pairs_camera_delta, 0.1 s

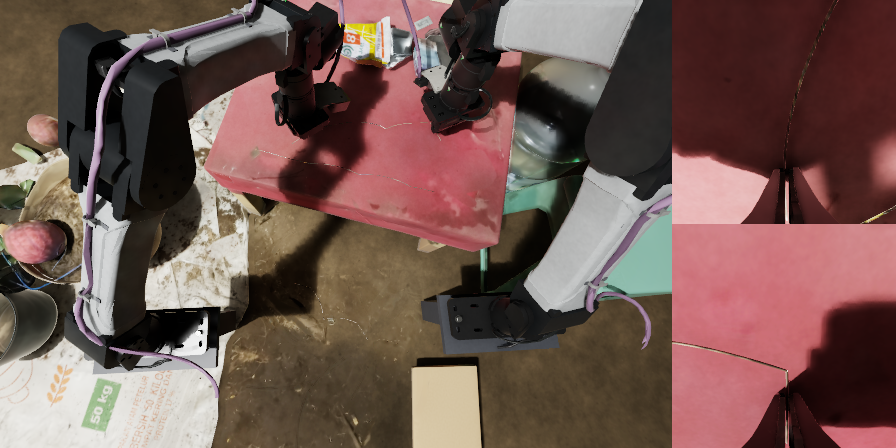R 217 -208 619, -2 27 96, 92 -37 12, 2. L -68 -192 608, -2 25 97, 57 80 -20, 1. Camera 563, 2 -23 -97

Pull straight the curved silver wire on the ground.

R: position x=-1 y=+0 z=-21 rotation rx=+1.2 ry=-2.5 rz=-11.1 grip=-2 | L: position x=-14 y=-18 z=-17 rotation rx=+0.4 ry=+0.8 rz=+8.1 grip=-1
